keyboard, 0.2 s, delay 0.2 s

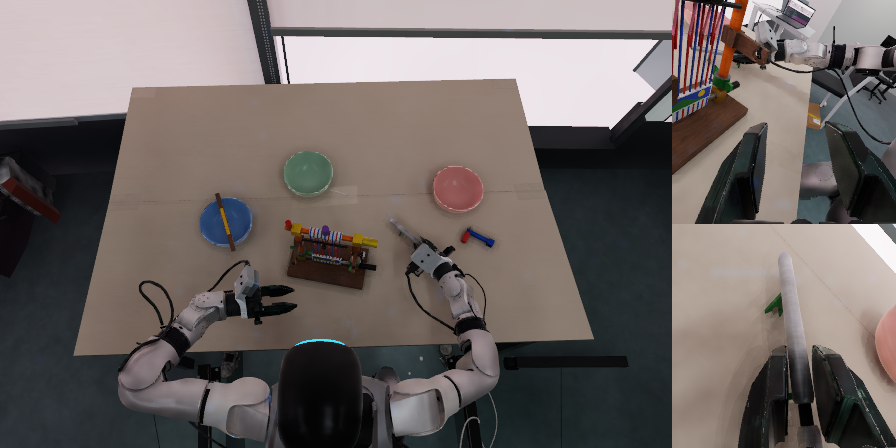R 211 1047 390, -38 43 82, 66 -49 57, 14. L -95 920 220, 98 16 14, 20 -43 -88, 37. Camera 1077, 0 92 39, 100 0 0

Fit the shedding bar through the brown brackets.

R> r12 x14
